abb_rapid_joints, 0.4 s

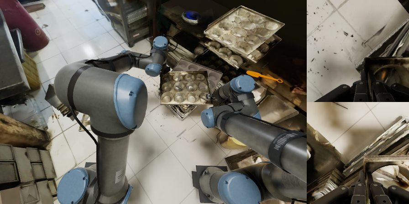R joints -76 -92 -139 -23 82 -167, 458 -355 305, 29 -6 -96, 1 100 -6, 5. L joints -106 -128 -86 -47 90 -17, 665 -28 280, 16 -4 -99, 0 -100 4, 6. Camera 76 1 1005, 45 2 -89, 3 -100 -1
T_ROB_R: MoveAbsJ [-75.7,-92.3,-139.1,-23.5,82.4,-167.3], vmax, fine, tool0;
T_ROB_R: g_MoveTo 5.1;
T_ROB_L: MoveAbsJ [-106.1,-128.4,-85.6,-46.5,90.4,-16.8], vmax, fine, tool0;
T_ROB_L: g_MoveTo 6.0;

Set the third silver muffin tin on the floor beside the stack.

T_ROB_R: MoveAbsJ [-64.3,-86.1,-141.1,-28.5,80.1,-157.0], vmax, fine, tool0;
T_ROB_R: g_MoveTo 0.0;
T_ROB_L: MoveAbsJ [-100.5,-120.9,-95.1,-44.6,89.7,-12.2], vmax, fine, tool0;
T_ROB_L: g_MoveTo 0.0;
